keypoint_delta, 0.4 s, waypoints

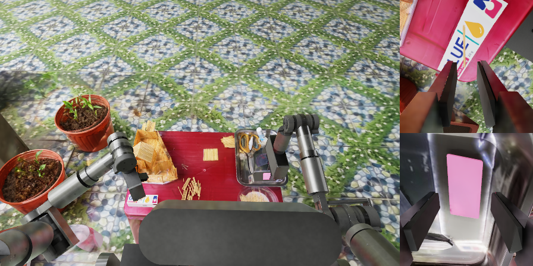R 287 954 597, 0 100 0, 4 0 -100, 43. L -238 893 480, -1 100 0, 46 1 -89, 16. Camera 987, 0 76 65, 100 0 0

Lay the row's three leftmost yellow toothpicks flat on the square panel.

R501467501501499472499500533 L499503499501500499500500499
